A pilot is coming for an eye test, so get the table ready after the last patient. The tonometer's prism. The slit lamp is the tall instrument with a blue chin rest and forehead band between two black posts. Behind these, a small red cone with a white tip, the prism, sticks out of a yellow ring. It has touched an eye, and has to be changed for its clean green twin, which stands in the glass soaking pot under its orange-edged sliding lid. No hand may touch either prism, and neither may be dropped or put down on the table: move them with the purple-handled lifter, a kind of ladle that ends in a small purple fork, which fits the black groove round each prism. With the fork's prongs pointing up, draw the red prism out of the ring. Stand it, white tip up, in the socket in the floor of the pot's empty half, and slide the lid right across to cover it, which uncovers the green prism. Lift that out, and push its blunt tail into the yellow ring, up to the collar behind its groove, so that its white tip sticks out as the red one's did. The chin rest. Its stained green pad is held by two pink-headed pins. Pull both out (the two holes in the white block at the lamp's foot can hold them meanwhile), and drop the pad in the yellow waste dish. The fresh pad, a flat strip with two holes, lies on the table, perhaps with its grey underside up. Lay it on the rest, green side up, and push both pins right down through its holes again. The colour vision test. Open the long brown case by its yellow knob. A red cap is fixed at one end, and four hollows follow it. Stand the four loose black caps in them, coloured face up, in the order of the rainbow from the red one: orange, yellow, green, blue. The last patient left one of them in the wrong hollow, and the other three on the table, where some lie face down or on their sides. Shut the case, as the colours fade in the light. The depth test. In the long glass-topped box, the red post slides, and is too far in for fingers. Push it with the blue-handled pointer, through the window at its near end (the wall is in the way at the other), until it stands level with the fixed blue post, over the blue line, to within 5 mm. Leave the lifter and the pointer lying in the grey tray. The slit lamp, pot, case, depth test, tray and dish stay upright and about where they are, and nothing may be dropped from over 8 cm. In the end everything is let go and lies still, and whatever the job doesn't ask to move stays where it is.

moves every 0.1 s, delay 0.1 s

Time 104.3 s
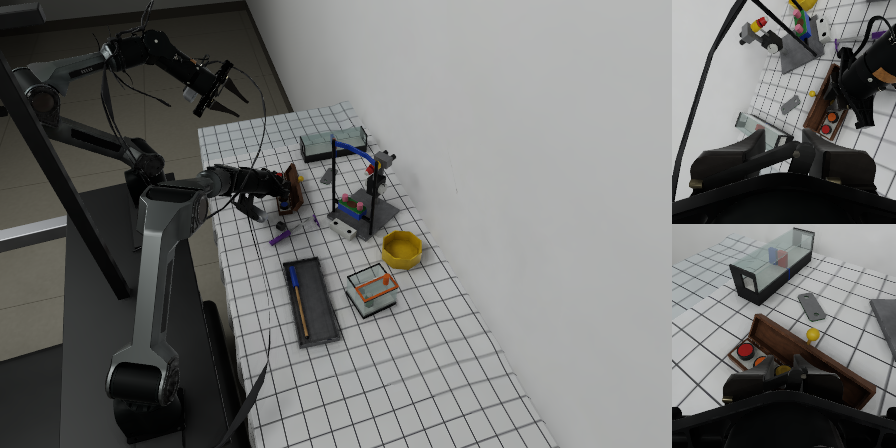C546 R464699480550559564578501438021 L443649489575566501444564448032

R501507497
R500507497
R500506497
R500505497
R500503498
R499501498
R499498498
R498496498
R498495498
R498492498
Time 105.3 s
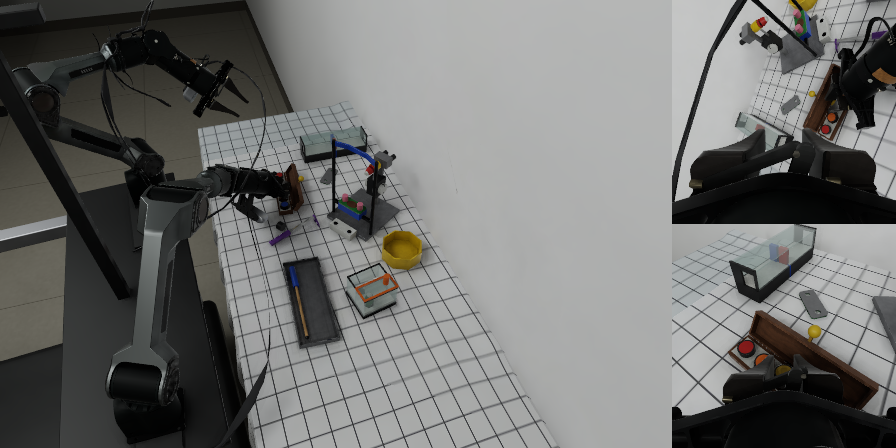C546 R464700480549560563579501438021 L443649489575566501444564448032

R498489498
R498489497
R497489496
R497490496
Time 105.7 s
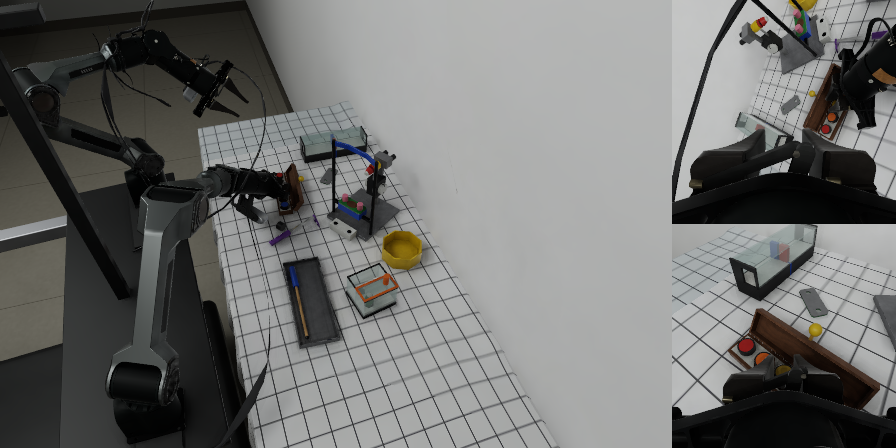C546 R464700480548561563579501439021 L443649489575566501444564448032

R496490496
R497490497
R497490497
R497490498
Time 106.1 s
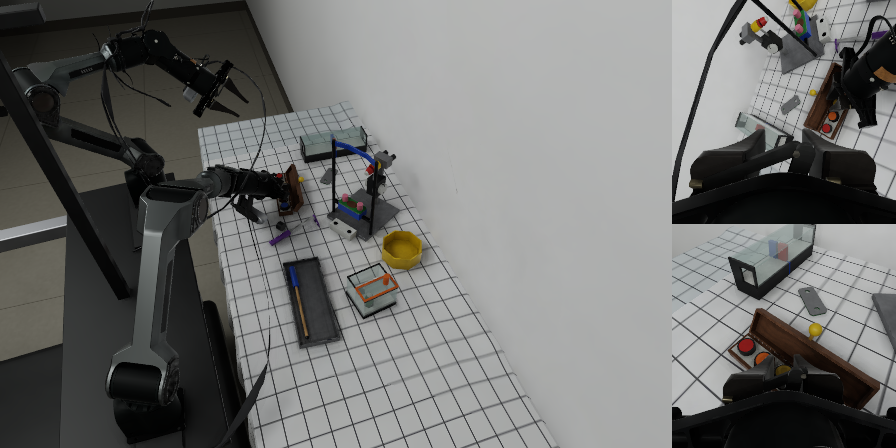C546 R464700479548561563579501438021 L443649489575566501444564448032

R497490498
R498491499
R499491499
R499492500
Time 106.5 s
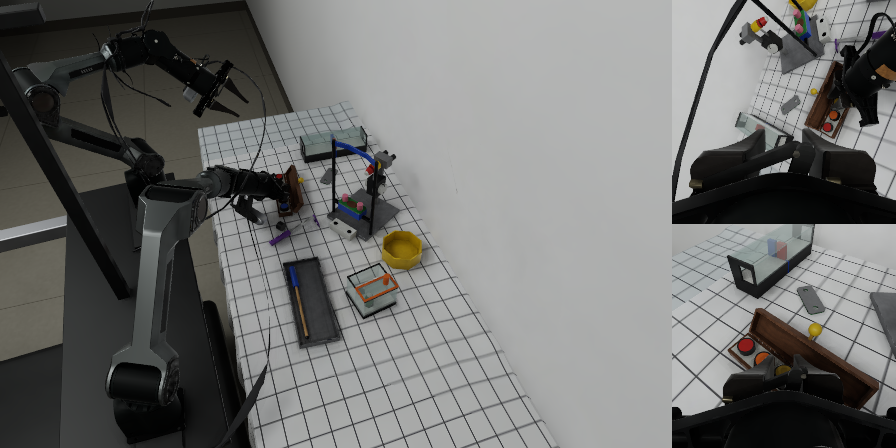C546 R464700478549561562579501438021 L443649489575566501444564448032

R499493501
R500494502
R500494503
R500495502
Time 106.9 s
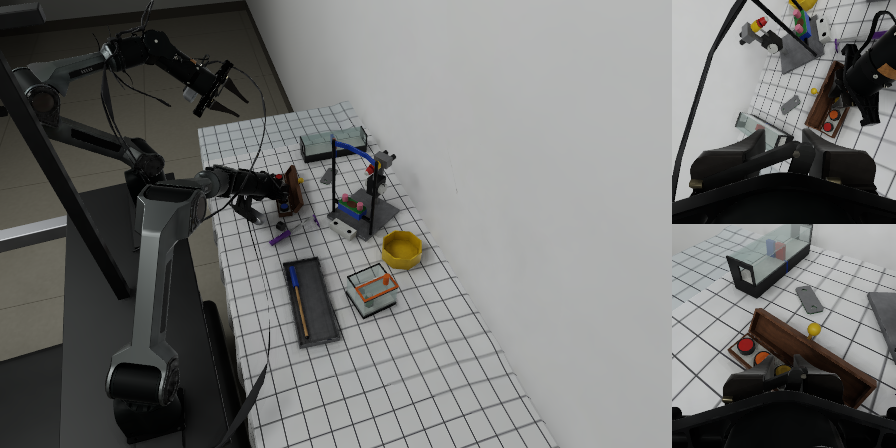C546 R464700478549561562578500438021 L443649489575566501444564448032

R500495502
R500496502
R500498502
R500499502
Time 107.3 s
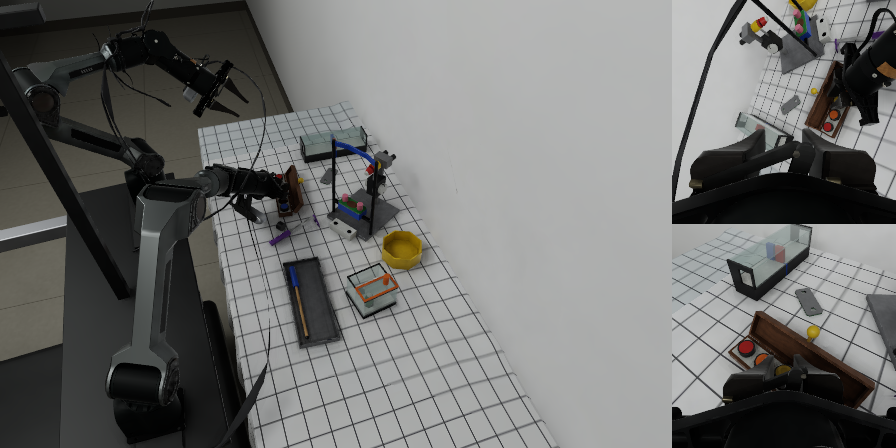C546 R464699478549561562578500437021 L443649489575566501444564448032

R499499502
hold
hold
hold
hold
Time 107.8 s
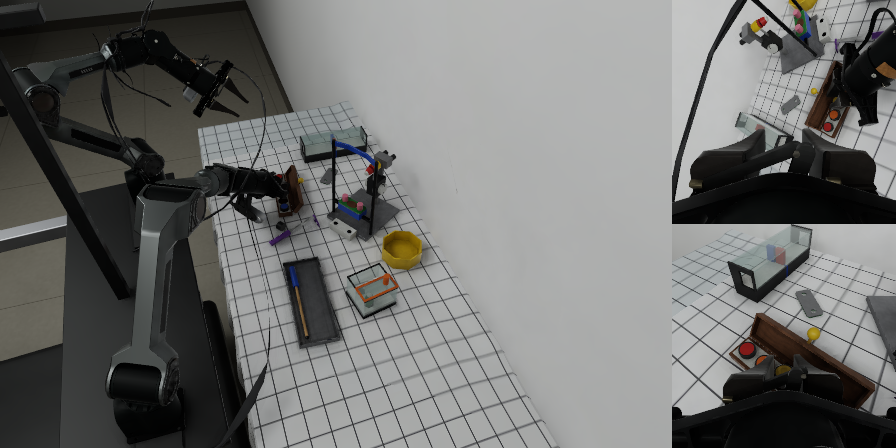C546 R464698478550560563578501437021 L443649489575566501444564448032

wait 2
R501501499
R503501498
R503500497
R504500496
R505500495
R505500495
R505500497
R507501499
R507501500
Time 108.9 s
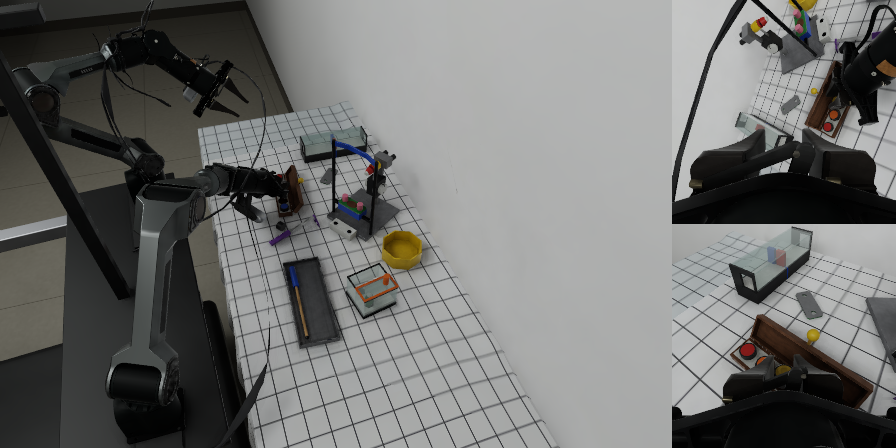C546 R464697478549560563578501438021 L443649489575566501444564448032

R507500502
R507501503
R506503503
R505505501
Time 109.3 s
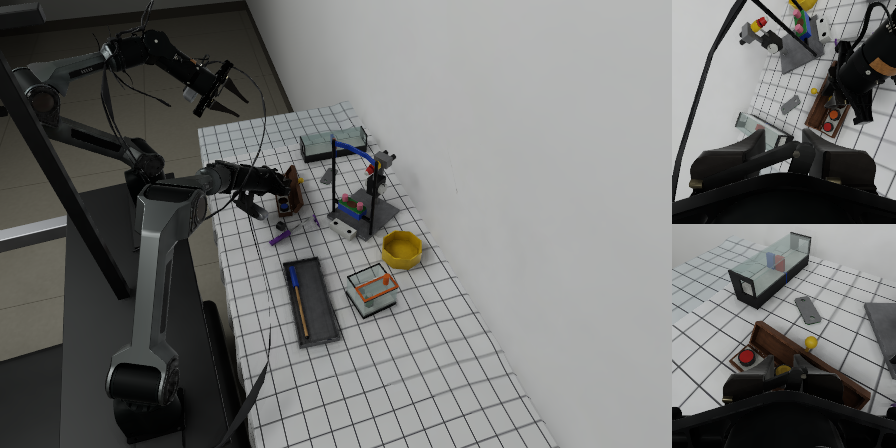C546 R465696479549559564578501438021 L443649489575566501444564448032

R504508499
R503508499
R503508499
R503509499
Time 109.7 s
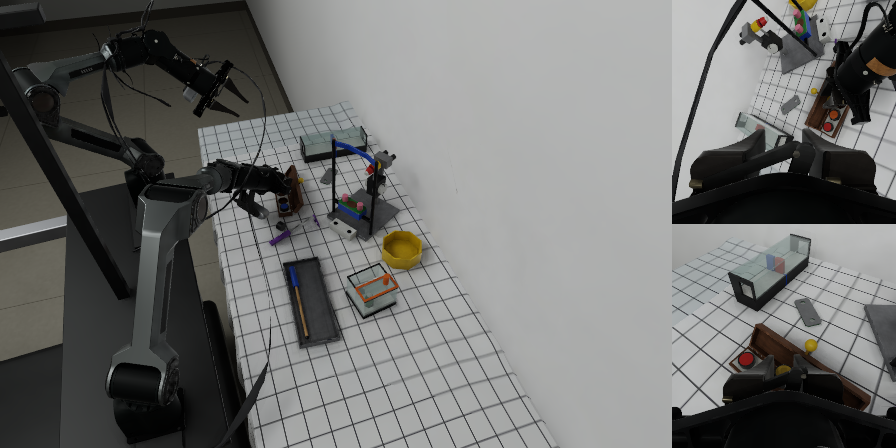C546 R466696479550559563578501438021 L443649489575566501444564448032

R503509498
R502506499
R501504499
R500504499
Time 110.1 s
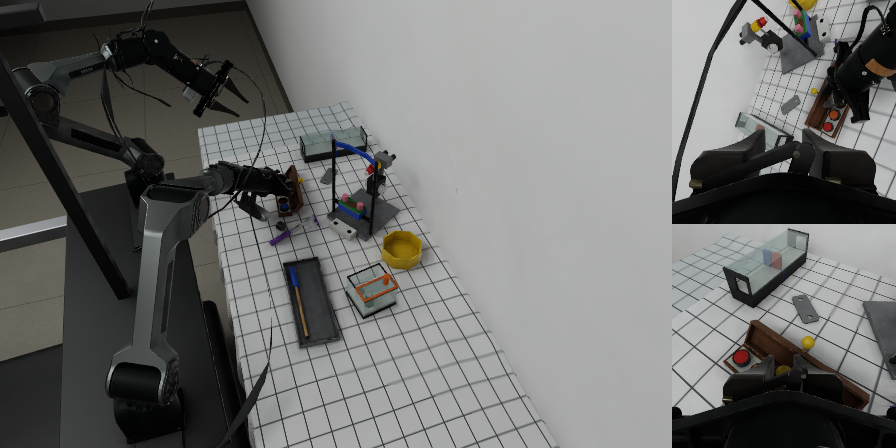C546 R466697479550560563578501437021 L443649489575566501444564448032

R500504499
R501504499
R501504499
R500504499
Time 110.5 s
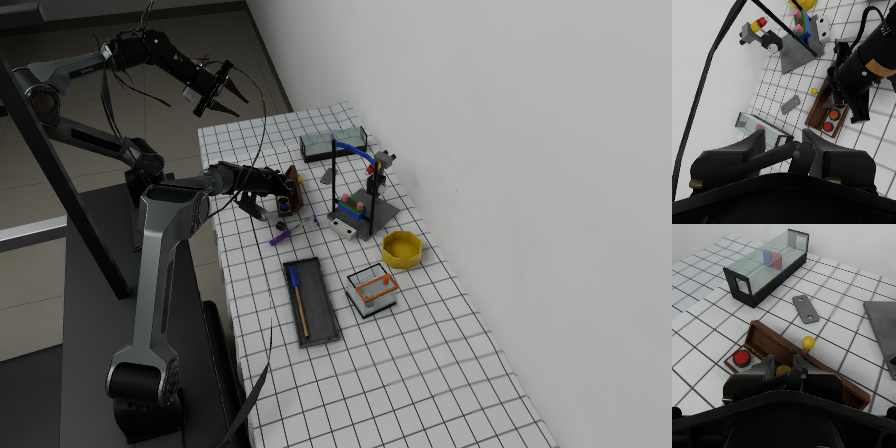C546 R466697479550560563578501437021 L443649489575566501444564448032

R501504499
R501503499
R500502499
R500502499
R500502499
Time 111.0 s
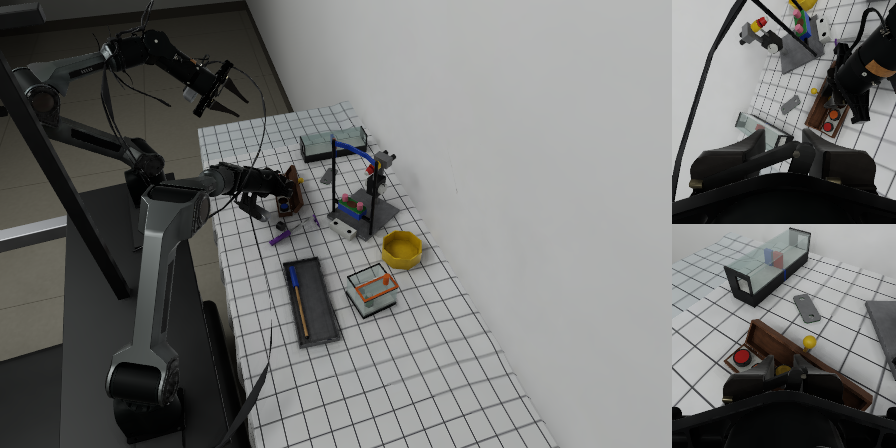C546 R466698479549560563578501438021 L443649489575566501444564448032

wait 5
R500502500
R500502500
R500503500
R500503500
R500503500
R500504499
R500504499
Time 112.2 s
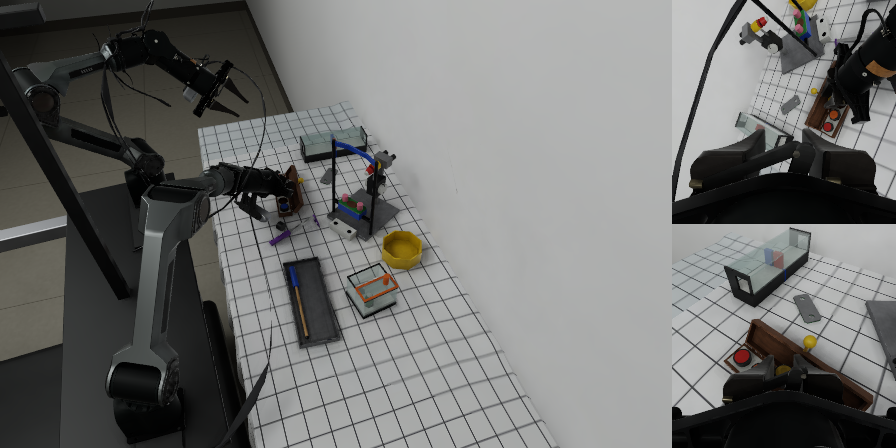C546 R466698479549560563578501438021 L443649489575566501444564448032

R500503499
R500503499
R499503499
R500503499
R500503499
R500503499
R499502500
R500502500
R500502499
R500502500
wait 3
R500501500
R499500500
R499497500
R498495500
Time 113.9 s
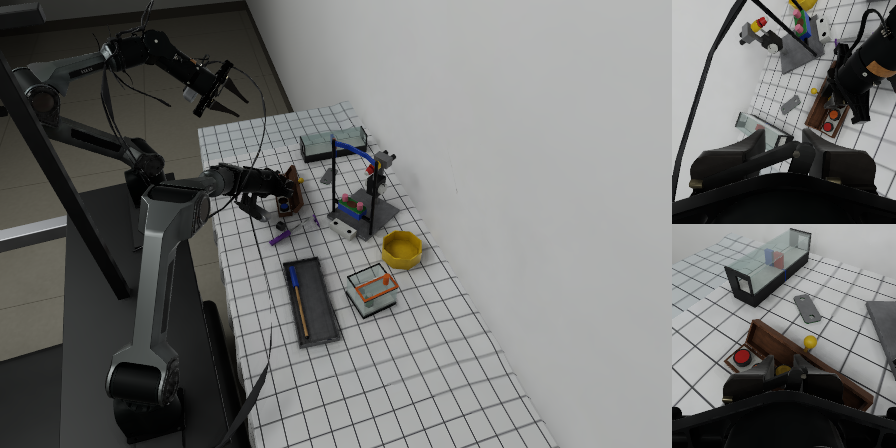C546 R466698479549560564579501438021 L443649489575566501444564448032

R497495499
R496494498
R495495497
R494495496
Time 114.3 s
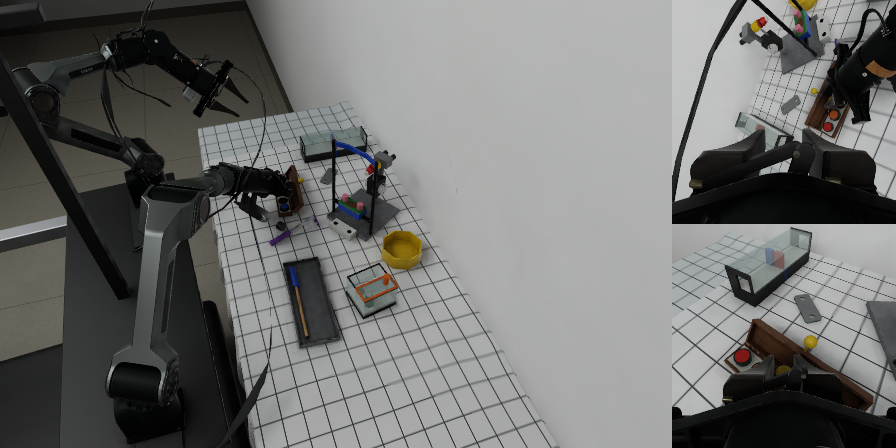C546 R466698479549560563579501438021 L443649489575566501444564448032

R494495495
R494494496
R495494497
R495494497
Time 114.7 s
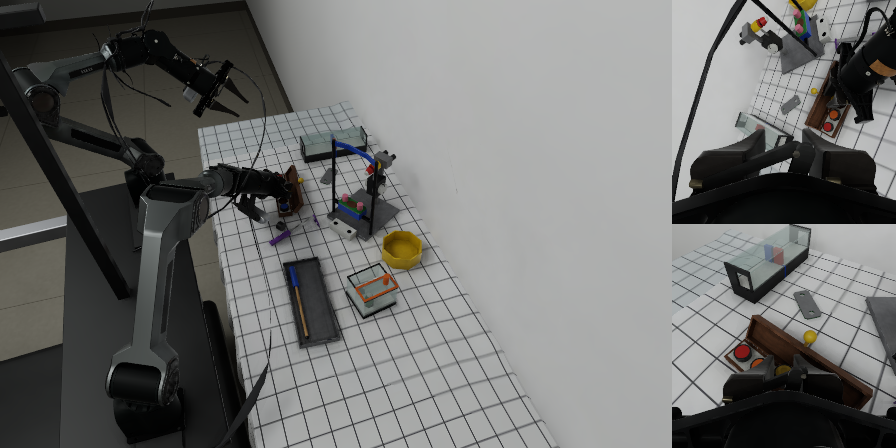C546 R465699478549561563578501438021 L443649489575566501444564448032

R496494498
R496493498
R496493498
R496493498
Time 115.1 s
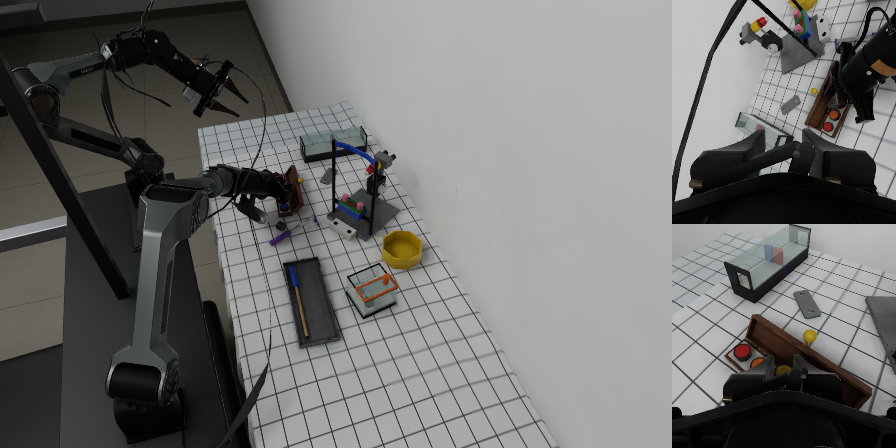C546 R465699478549561563578501438021 L443649489575566501444564448032

R497494499
R498494501
R500494501
R502493501
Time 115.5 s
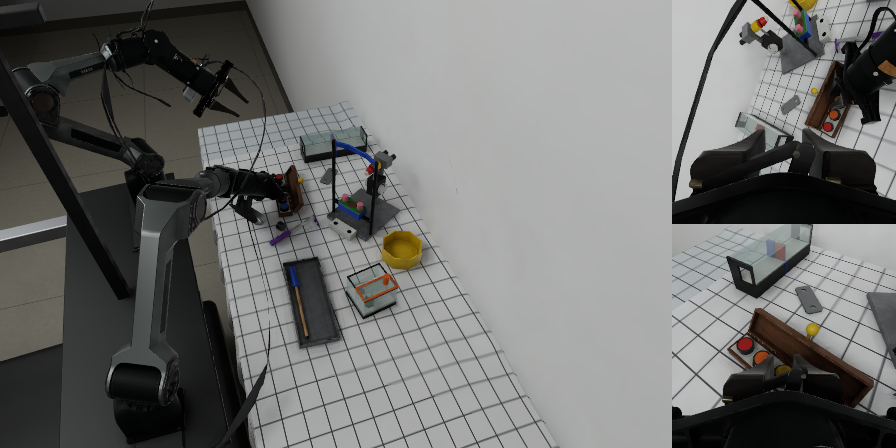C546 R463699477549561562579501438021 L443649489575566501444564448032

R503492502
R503493502
R503494502
R503494501
R502494501
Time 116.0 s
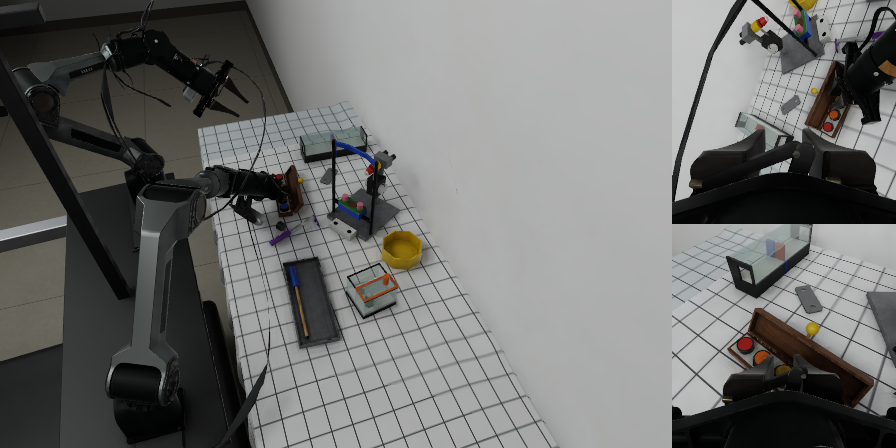C546 R464699477549561562578501438021 L443649489575566501444564448032

R501495502
R500497502
R500498502
R500498502
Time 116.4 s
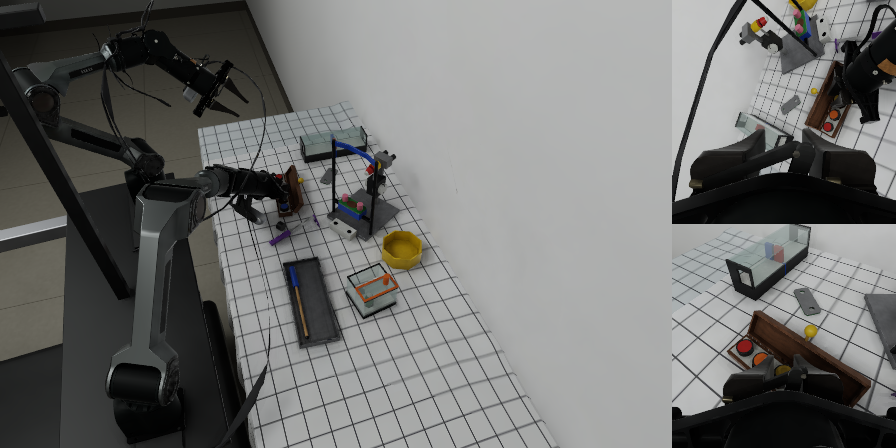C546 R464698477549561562578501437021 L443649489575566501444564448032

R500498502
R499499502
R499500502
R499501501
R500502501
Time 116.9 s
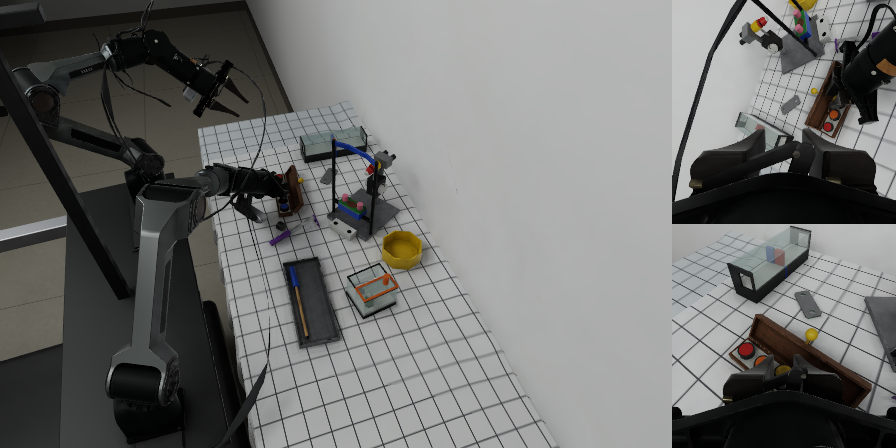C546 R464697478549560563578501438021 L443649489575566501444564448032

R501504501
R502505501
R502506502
R502508502
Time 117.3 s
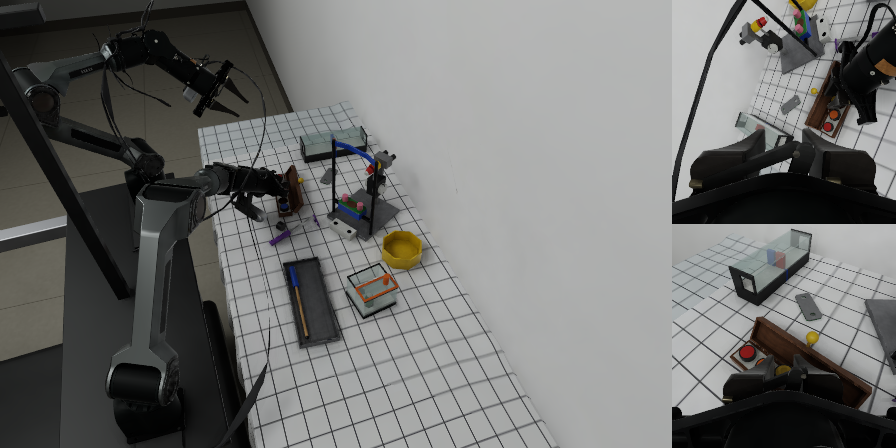C546 R464697478549560563578501438021 L443649489575566501444564448032

R502510502
R501511500
R500512500
R499511500
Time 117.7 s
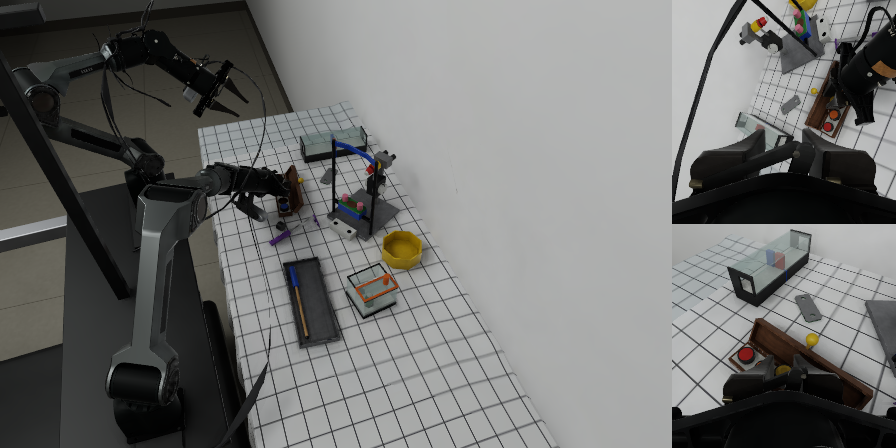C546 R465697479550559563578501438021 L443649489575566501444564448032

R499510500
R499509500
R499508500
R499508500
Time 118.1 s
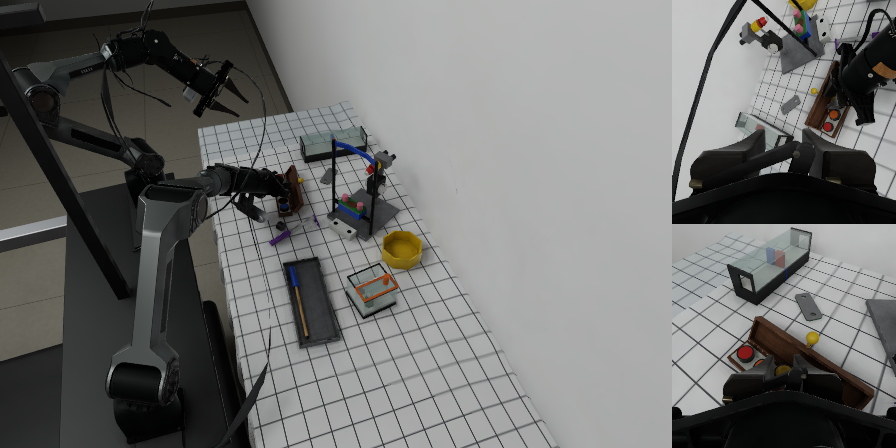C546 R465698479550560563578500438021 L443649489575566501444564448032

R499507500
R499505500
R499504499
R500504499
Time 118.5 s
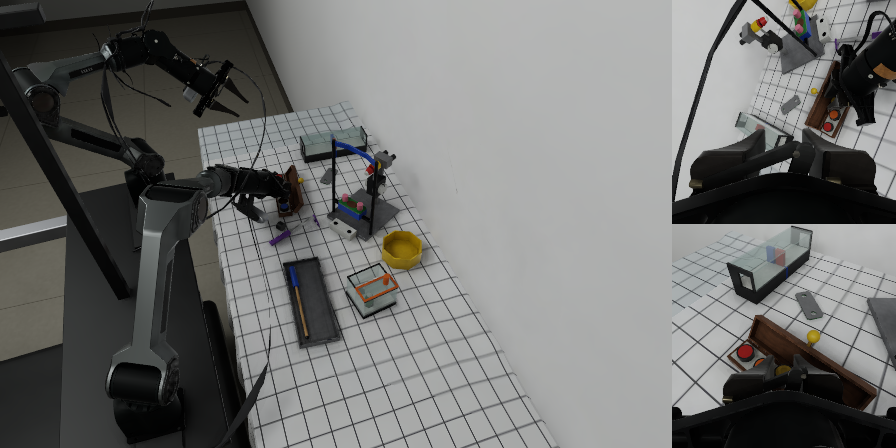C546 R465699479550560563578501438021 L443649489575566501444564448032

R500504499
R500504499
R500503499
R500503499
R500503499
R500503499
R500503499
R500503499
R500502499
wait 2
R500500500
R500499500
R501499500
R500498500
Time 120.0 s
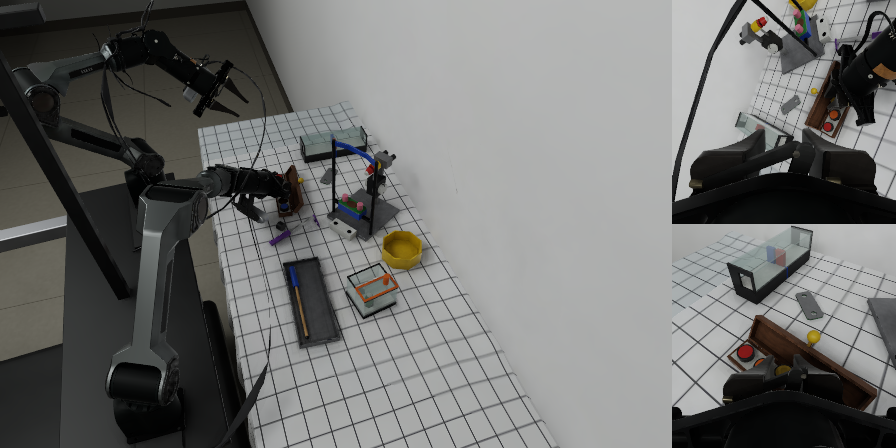C546 R465699479549560563578501438021 L443649489575566501444564448032

hold
R501498500
R501498501
R501498501
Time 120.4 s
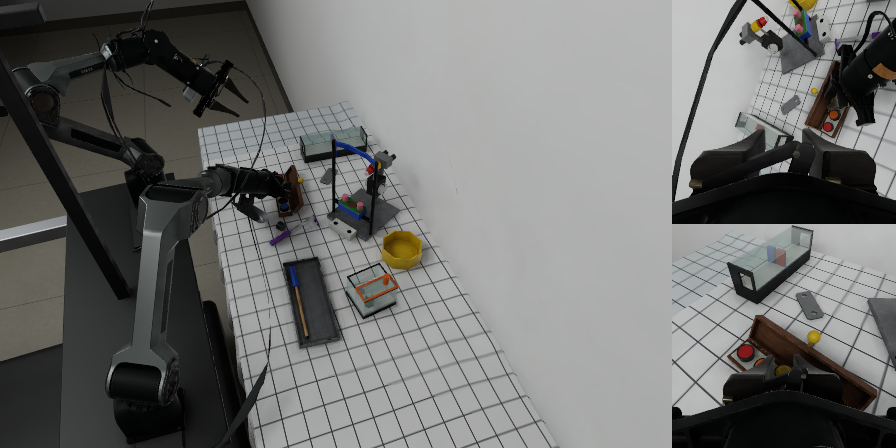C546 R465699479549560563579501438021 L443649489575566501444564448032

R501498502
R502499502
R502499502
R502499502
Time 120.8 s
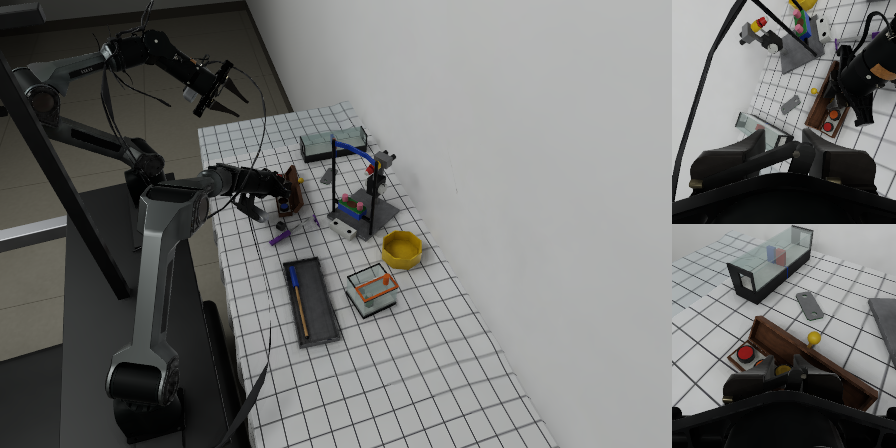C546 R465699480549560563578501438021 L443649489575566501444564448032

R502499501
R501501501
hold
R501502500
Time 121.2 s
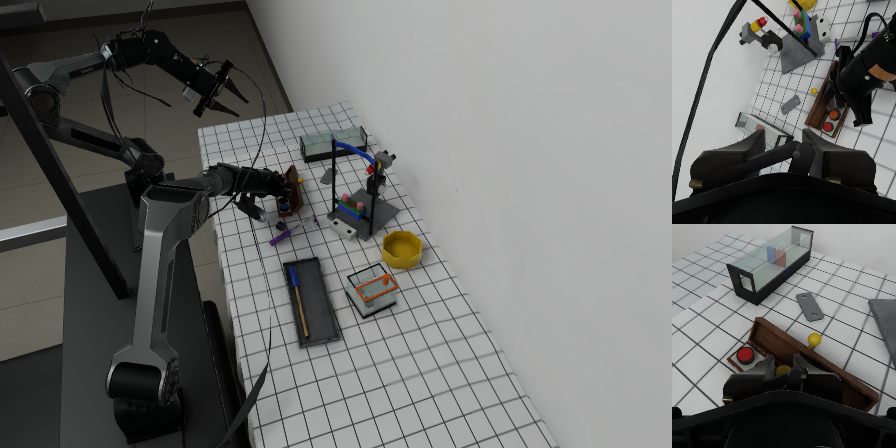C546 R465699480549560563578501438021 L443649489575566501444564448032

R501502500
R501503499
R501502499
R501502499
R501503499
R500502499
R500502499
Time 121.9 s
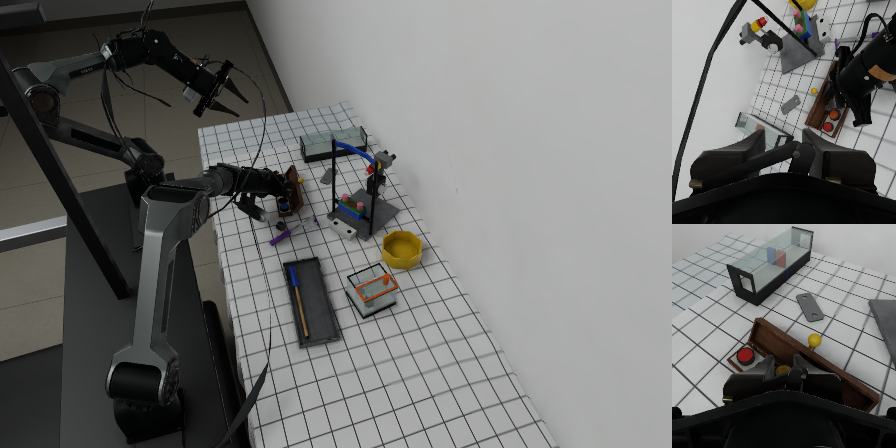C546 R465699480549560563578501438021 L443649489575566501444564448032

R500502499
R500502499
R500502500
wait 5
R500500500
R500499500
R500498500
R501497500
R501495501
R501494501
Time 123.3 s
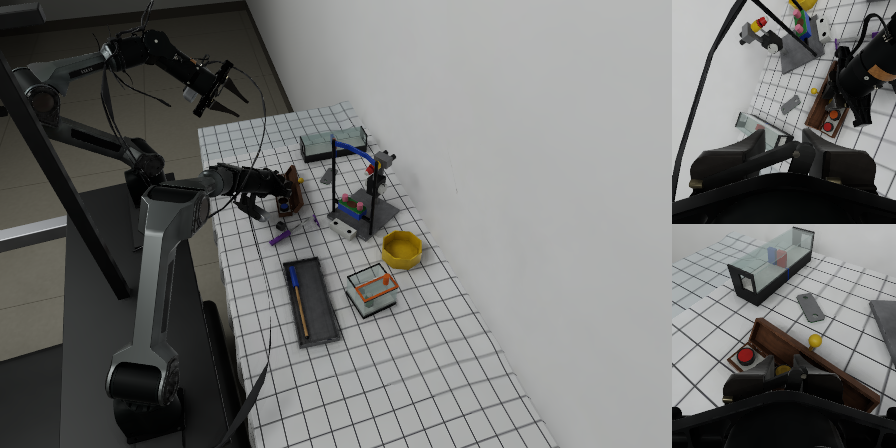C546 R465699480549560564579501439021 L443649489575566501444564448032

R501493501
R501492501
R501492501
R501490501
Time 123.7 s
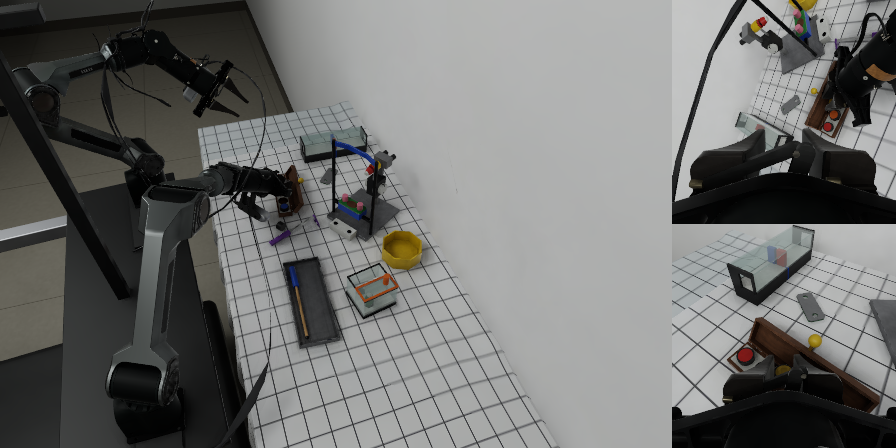C546 R465699480549560563579501438021 L443649489575566501444564448032

R500489501
R499487501
R499485501
R498485501
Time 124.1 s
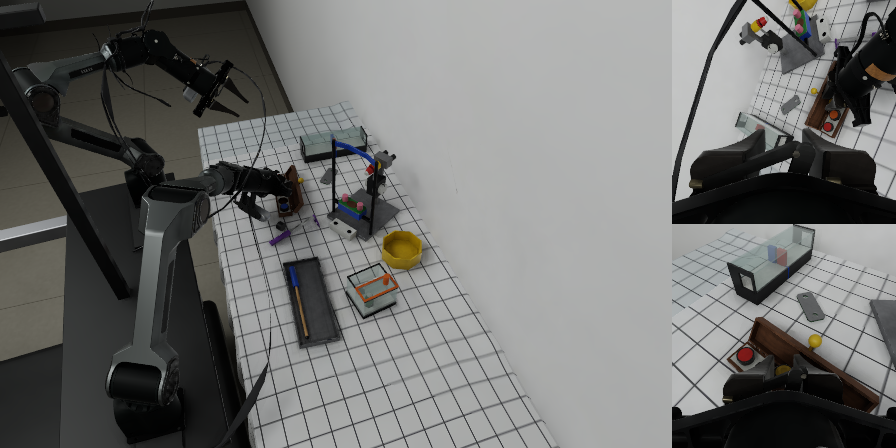C546 R465699480548561563579500439021 L443649489575566501444564448032

R498485500
R497486498
R496486497
R496487494
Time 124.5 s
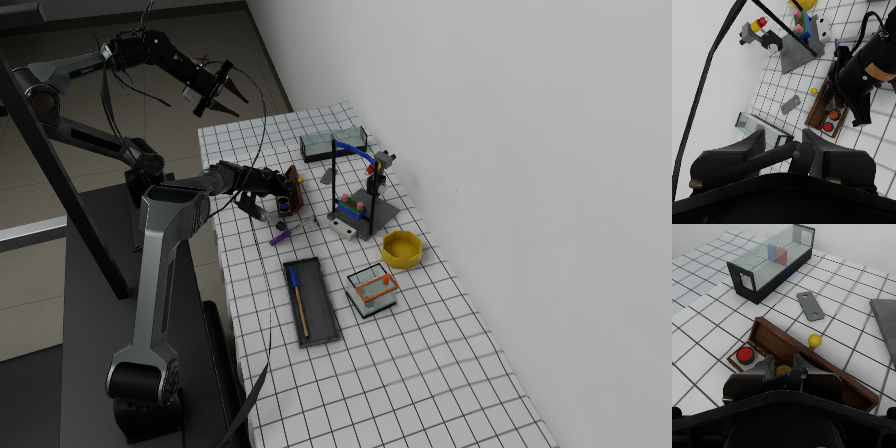C546 R465699480548561563579501439021 L443649489575566501444564448032

R494487494
R494487494
R494487496
R495488498
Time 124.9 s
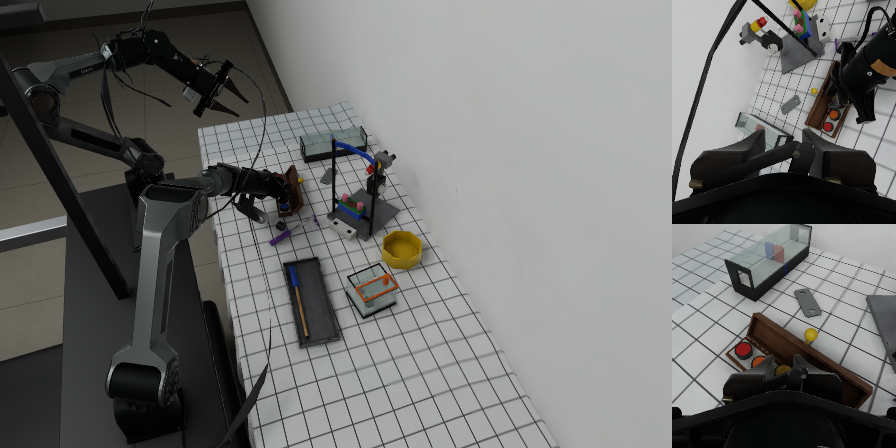C546 R465699478548562562579501438021 L443649489575566501444564448032

R496487499
R498488499
R499488500
R500488500502501498490
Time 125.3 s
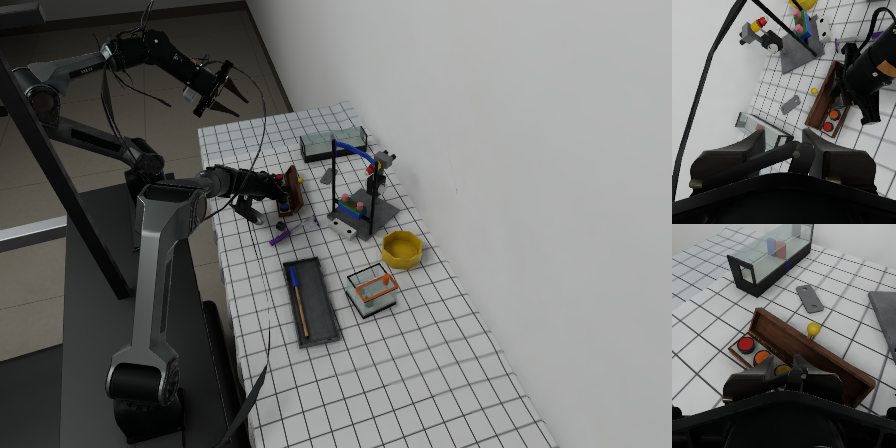C546 R463700477548562562579501438021 L443649489575566501444564448032

R501488500
R500488500
R500488500
R500489500
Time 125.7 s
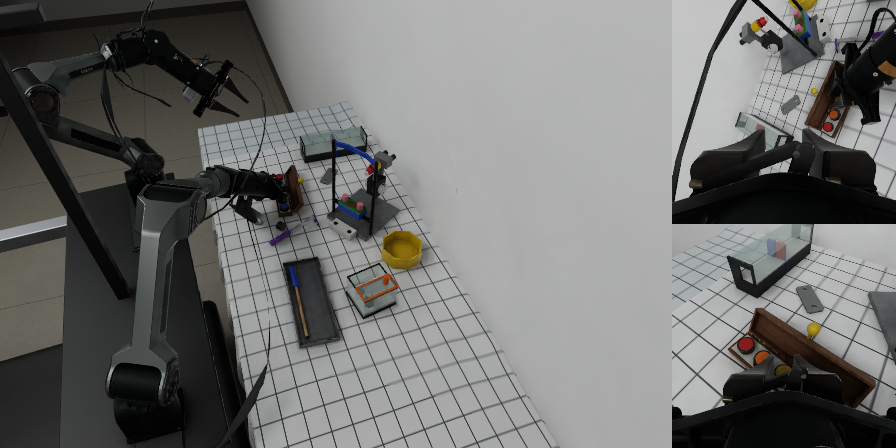C546 R463700478548561563579501438021 L443649489575566501444564448032

R500489500
R500489500
R500490500
R501491500
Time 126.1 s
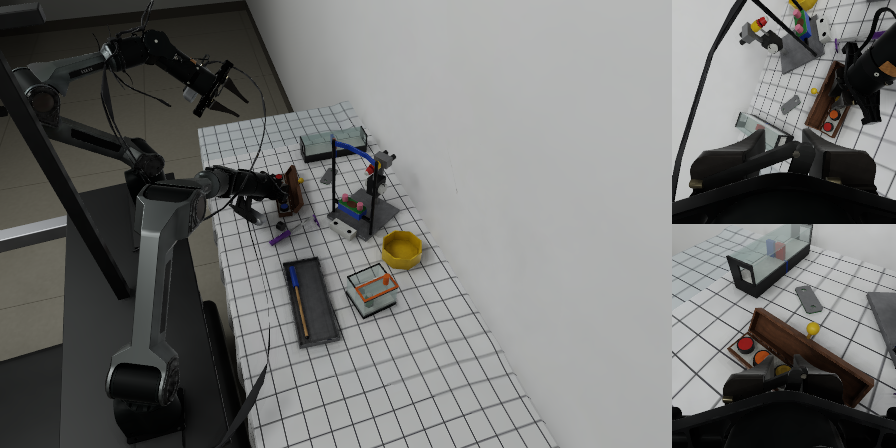C546 R463699477549561562578500438021 L443649489575566501444564448032

R501492501
R500493502
R500494503
R499496502
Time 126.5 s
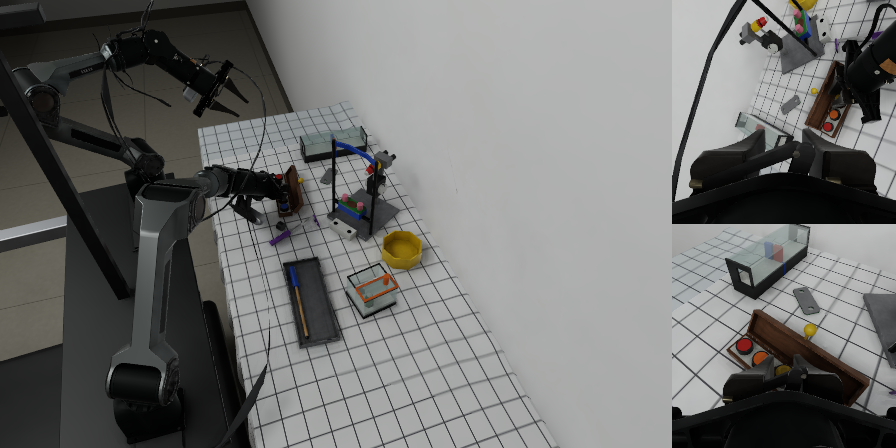C546 R464698477550561562578500437021 L443649489575566501444564448032

R499497502
R500497502
R500498502
R499499502
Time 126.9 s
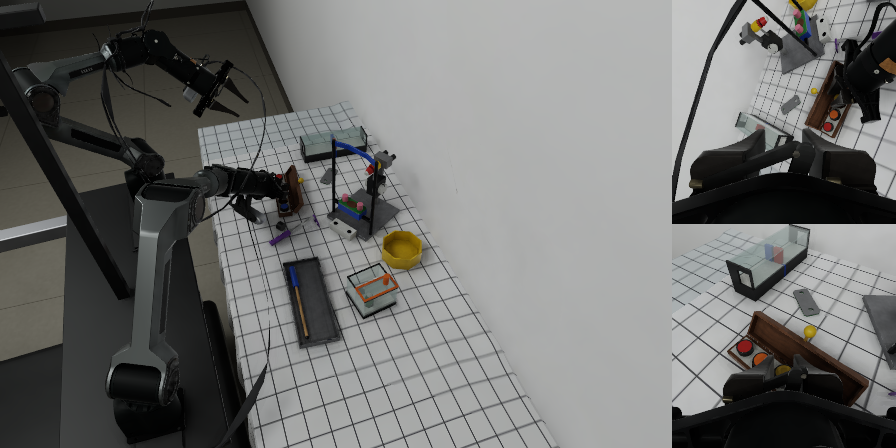C546 R464698477550560562578500437021 L443649489575566501444564448032

R499498502
R500499501
hold
R501501501
R501502501
R501503501
R501505501
R501506501
R501506501
R501507501
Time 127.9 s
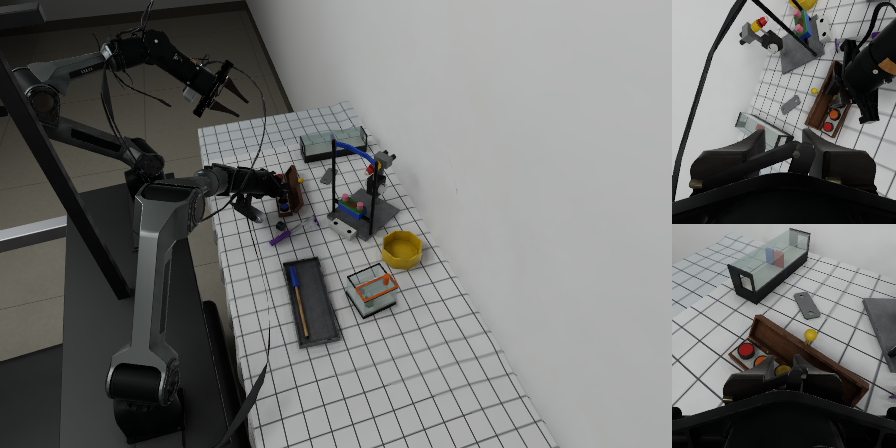C546 R464697477550559563578500437021 L443649489575566501444564448032

R501508500
R501509500
R501509499
R500508499
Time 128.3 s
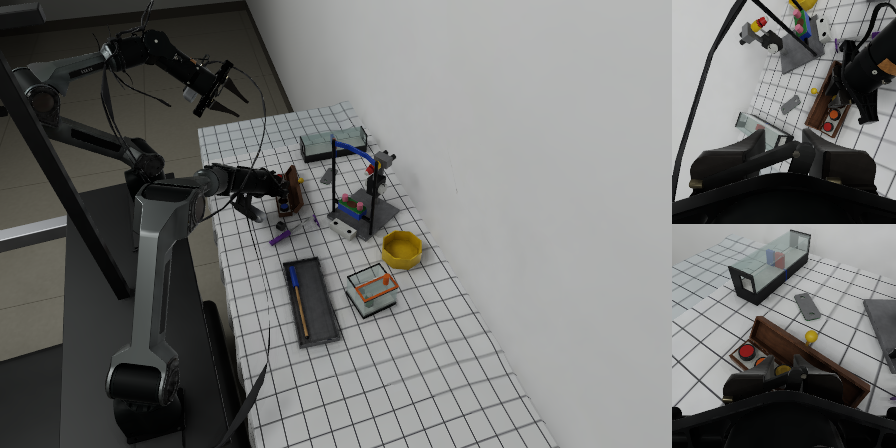C546 R464697478550559563578501438021 L443649489575566501444564448032

R500505499
R500503500
hold
hold
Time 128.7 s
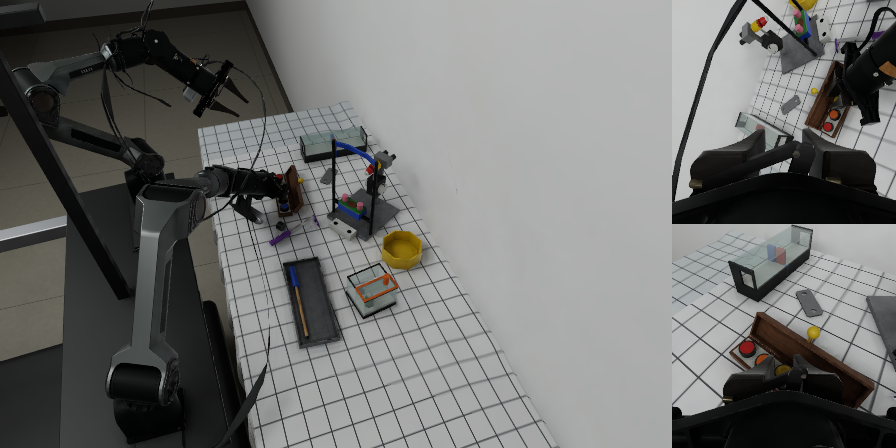C546 R463698478549560563578501438021 L443649489575566501444564448032

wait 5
R501500500
R502501500
R502501501
R502501502
R502501502
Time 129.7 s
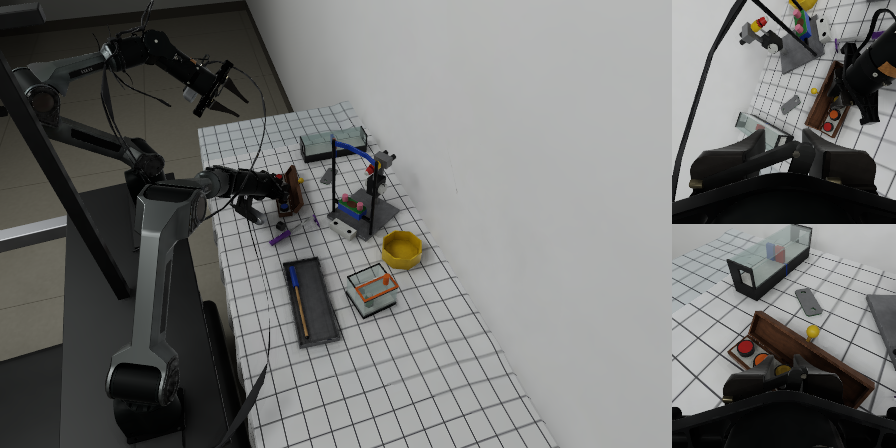C546 R464699478549560563578501438021 L443649489575566501444564448032

R501502501
R501502501
R500503500
R500504500
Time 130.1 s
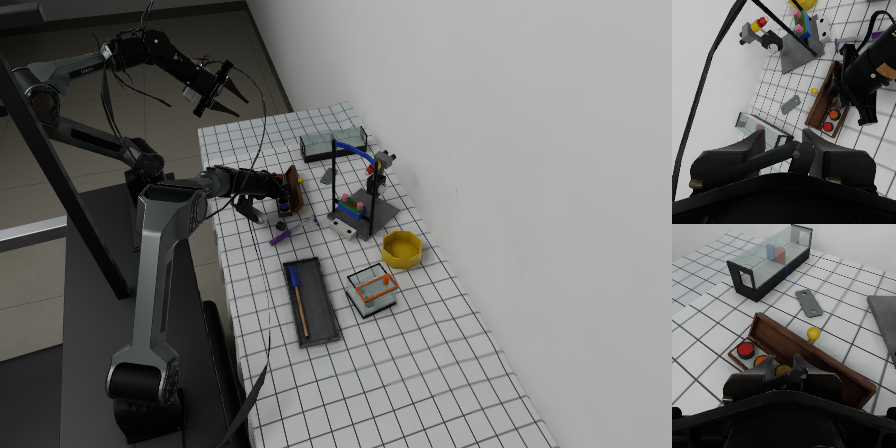C546 R464699478549560563578501438021 L443649489575566501444564448032

R500504499
R500504499
R501504499
R500504499
R500504499
R500503499
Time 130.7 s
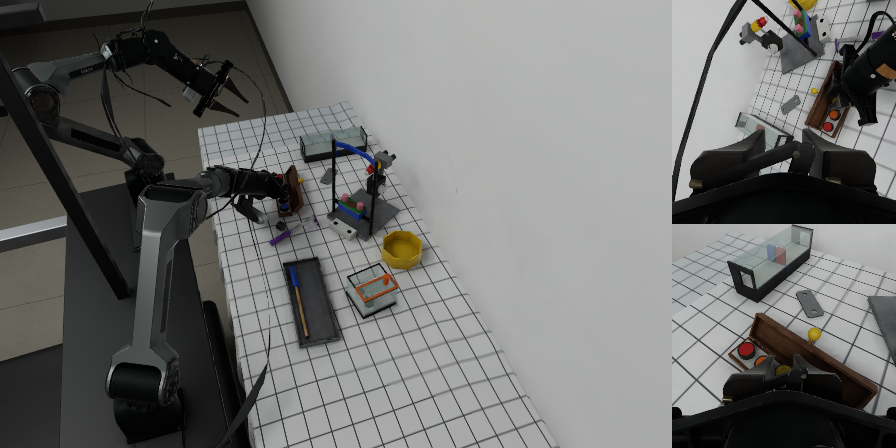C546 R464699479549560563578501438021 L443649489575566501444564448032

R500503499
R500503499
R500503499
R500503499
R500503499
R500503499
R500502499
R500502499
R500502499
R500501499
hold
R500500500
R500498500
R500497500
R500496500
R501492500
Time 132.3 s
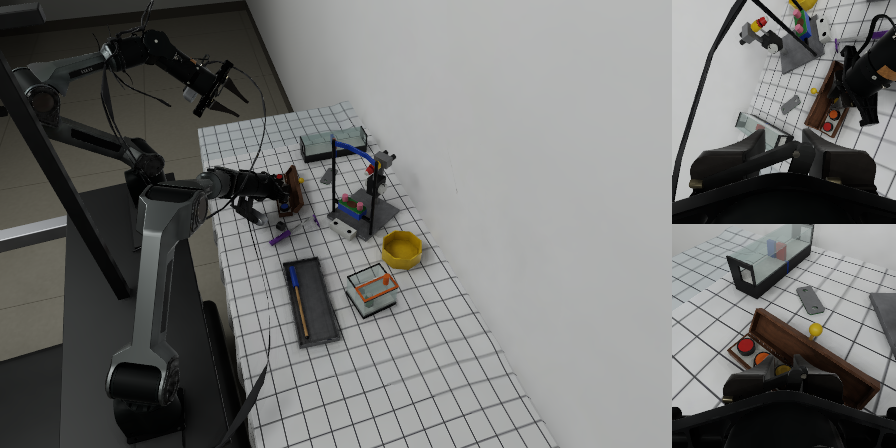C546 R464700478549560563579500438021 L443649489575566501444564448032

R501491500
R501491500
R502491500
R502491500
R502491499
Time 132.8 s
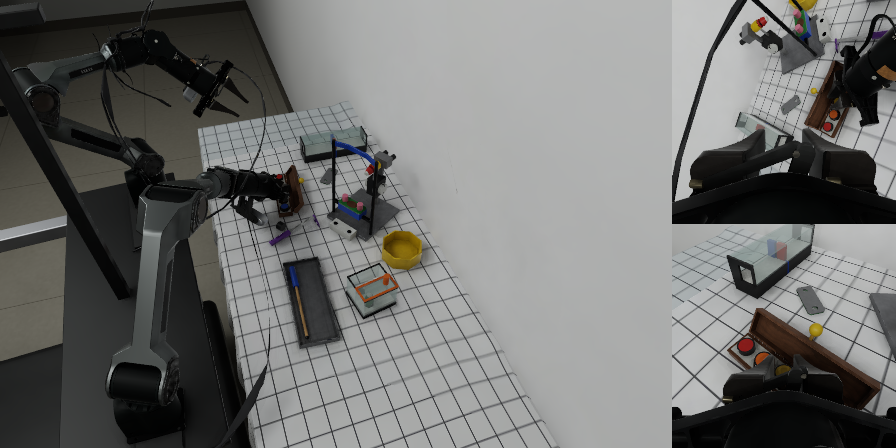C546 R464700478549561563579500438021 L443649489575566501444564448032

R502492499
R503493499
R502493499
R502494499
